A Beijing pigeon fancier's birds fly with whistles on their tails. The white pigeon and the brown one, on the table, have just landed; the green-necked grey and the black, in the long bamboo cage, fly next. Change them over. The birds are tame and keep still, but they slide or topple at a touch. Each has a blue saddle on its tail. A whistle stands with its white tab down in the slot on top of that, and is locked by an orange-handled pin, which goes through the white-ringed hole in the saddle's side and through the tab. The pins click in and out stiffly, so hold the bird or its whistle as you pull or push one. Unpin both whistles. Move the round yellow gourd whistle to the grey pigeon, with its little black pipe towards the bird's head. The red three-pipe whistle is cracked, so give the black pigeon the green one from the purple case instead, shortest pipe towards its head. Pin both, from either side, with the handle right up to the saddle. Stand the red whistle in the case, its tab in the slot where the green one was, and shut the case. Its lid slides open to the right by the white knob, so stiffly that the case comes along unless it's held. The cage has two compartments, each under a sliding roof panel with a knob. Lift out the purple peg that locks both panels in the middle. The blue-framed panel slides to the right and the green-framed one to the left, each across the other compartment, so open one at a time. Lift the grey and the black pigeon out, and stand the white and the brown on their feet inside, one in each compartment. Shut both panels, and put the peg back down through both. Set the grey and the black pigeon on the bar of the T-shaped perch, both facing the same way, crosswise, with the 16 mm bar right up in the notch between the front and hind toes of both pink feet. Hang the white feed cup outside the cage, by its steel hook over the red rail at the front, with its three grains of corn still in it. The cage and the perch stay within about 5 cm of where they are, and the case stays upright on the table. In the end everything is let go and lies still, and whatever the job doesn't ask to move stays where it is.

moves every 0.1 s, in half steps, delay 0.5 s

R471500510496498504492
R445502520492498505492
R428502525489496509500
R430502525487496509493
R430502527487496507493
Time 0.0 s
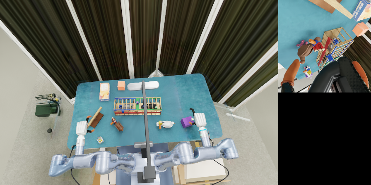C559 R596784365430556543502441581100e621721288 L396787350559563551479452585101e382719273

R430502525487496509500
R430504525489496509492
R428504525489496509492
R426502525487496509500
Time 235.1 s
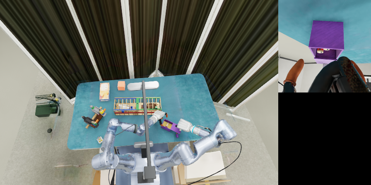C559 R580807347487597477412499548033e613701309 L547811363564566461547507588085e449742333

hold
hold
hold
R500516500 L500530498
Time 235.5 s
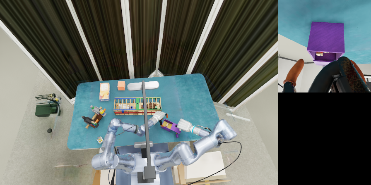C559 R580807347487597477412499548033e613701309 L548813363564566461547507588085e451742333

R500534500 L498560498
R500528500 L498548496
R500520500 L500526496
R502520502 L500518500e510496501
R502514500500500500470 L500514500498500498460e510492503
R502506502500500500470 L500504502500502500460
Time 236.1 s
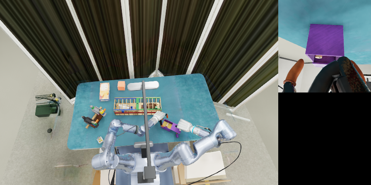C559 R580809346487597478412499547033e613702309 L548817363565566461547507588085e451744332

R502502502500500500488 L498498506502500500460
R500502502500500500488 L498498504502500500460
R500502502500500500488 L498498504500500500460
L498500504500500500460
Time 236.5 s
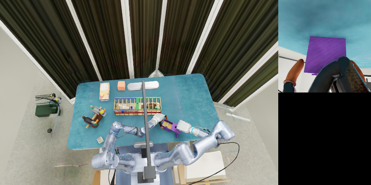C559 R580813346487597477412499547024e614706309 L548823362565565460547508588077e453747330

R496500504
R491500507
R479500515
R467500520
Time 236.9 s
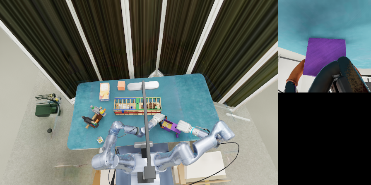C559 R580813346487597478412499547015e614707310 L548824362565565460547507588069e453747330

R456500525 Le509484509
R452500527 Le511480509
R454502525
R460502521
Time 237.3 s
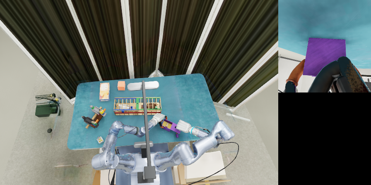C559 R579813347487597478412499547015e614707310 L548824362565565460548507588069e453746331

R467502518
R479502511
R483502507 Le510488505
R483502509 Le512484505
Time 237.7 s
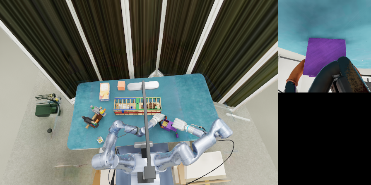C559 R571813351487597478412499547015e612706313 L548824363565565460547507588069e454745331

R481502509
R483502507
R485502507
R485502507
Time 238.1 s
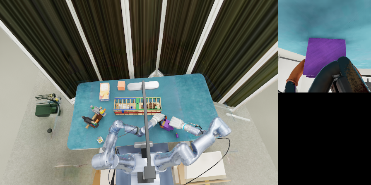C559 R566813354487597478412499547015e611706315 L548824363565565460547507588069e455744332

R485502507
R490502505 Le510488505
R494502504498500500527 Le510488505
R496502502498500500527
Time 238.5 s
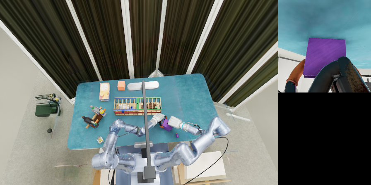C559 R563813356487597478412498547015e610707316 L548824363565565460547507588069e456742332

R496502502498500500519
R500502500500500498506
Re505502492
hold
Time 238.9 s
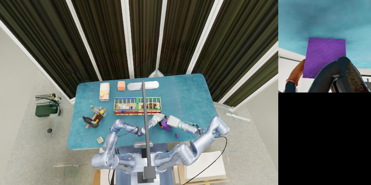C559 R561813356487597478412498547016e610707317 L548824363565565460547507588069e457741333

R502504498
hold
hold
hold
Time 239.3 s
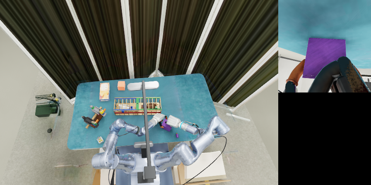C559 R560813357487597478412498547033e610707317 L548824362565565460548507588069e457741333

hold
hold
hold
hold
R500472500 L500500500500500500526
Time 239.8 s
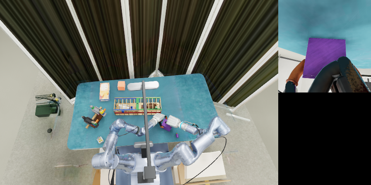C559 R560813357487597478412499547033e610707316 L548824362565565460547507588069e457741333

R500444500 L500500500500500500526
R514460477510490499500 L500500500500500500522
R526492448520482495500 L500500500500500502506
R522508447514488497500 Le510490503
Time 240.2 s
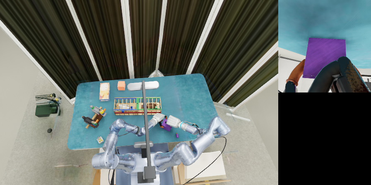C559 R560813357487597478412499547033e610706316 L548824363565565460547507588069e457741333

R515514457516486499500
R519522457524480498500
R524530447524478498500
R519524457524476498500
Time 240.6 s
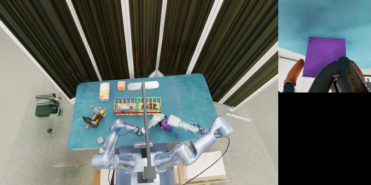C559 R562807354489598482410498543033e611701313 L548824363565565460547507588085e457741333

R518520465526476496500 L500472500
R516518465526476498500 L500442500
R514518467522476497500 L478436497506502502500e488434523
R514518471522476497500 L455446491510504507500e477436520
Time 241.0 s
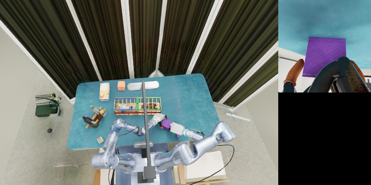C559 R567811344495600495405496531033e615709307 L548824362564565460547507588085e458739333

R507510482516484499500 L458470491507504509500
R505508482512486499500 L453486491507504509496
R507508484516484499500 L437500484511504513500
R511514481518484499500 L427502483513506513500
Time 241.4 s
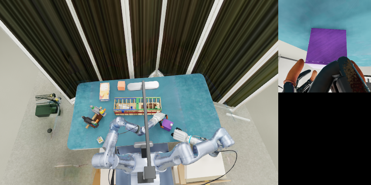C559 R572816337498599513401496513033e618719302 L547817362564565460547507588085e457734335

R503508486510490501500 L459500489508504507500
R498510498504496500500 L457500491507504509500
R499516508504496500500 L443500484511506511500
R499522510504494500500 L427502481513506513500
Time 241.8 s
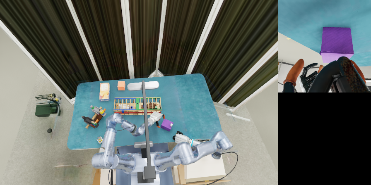C559 R574819333498597525400498501033e618726300 L538811360559572462549505587085e453726338

R496510506 L457502489507504509500
R494504504 L457500489507504509500
R496506504504498502500 L441500484511506511500
R498510506 L427504479511506513500
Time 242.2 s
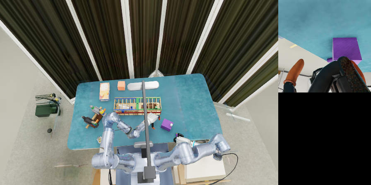C559 R576822332498595531400500495033e617732298 L527812357552578465552503585085e448724339

R498506502 L459500489507504509500
R498502502 L459500489507504509493
R498502502502498502500 L443500484511506511493
R498502502 L427504479511506513500
